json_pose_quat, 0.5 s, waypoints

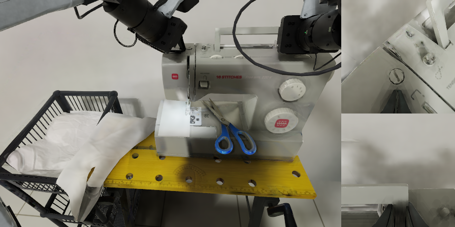R 409 -223 306, 90 1 -44, 1 -100 0, 13. L 390 19 295, 52 -50 -70, -70 -72 -1, 0. Camera -63 -16 498, 74 11 -67, 10 -99 -6
{"right": {"position": [0.409, -0.223, 0.306], "rotation": [0.002, -0.848, -0.004, -0.529], "gripper": 0.013}, "left": {"position": [0.390, 0.019, 0.295], "rotation": [0.143, 0.852, -0.348, 0.363], "gripper": 0.000}}

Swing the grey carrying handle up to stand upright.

{"right": {"position": [0.382, -0.223, 0.319], "rotation": [-0.001, -0.787, -0.004, -0.616], "gripper": 0.010}, "left": {"position": [0.385, 0.023, 0.265], "rotation": [0.130, 0.871, -0.352, 0.318]}}
